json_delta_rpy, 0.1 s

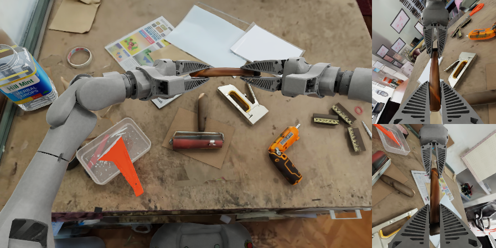R 637 -93 163, 49 72 -50, 71 0 71, 22. L 640 31 161, 41 -81 -41, -71 -1 -70, 26. Camera 218 128 762, 40 -5 -92, -6 -100 3

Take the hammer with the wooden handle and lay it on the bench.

{"right": {"position": {"x": -0.2, "y": 0.2, "z": 0.5}, "grip": 0.00}, "left": {"position": {"x": -0.2, "y": 0.0, "z": -0.7}, "rotation": {"roll": 0.1, "pitch": 0.1, "yaw": 0.0}, "grip": 0.35}}
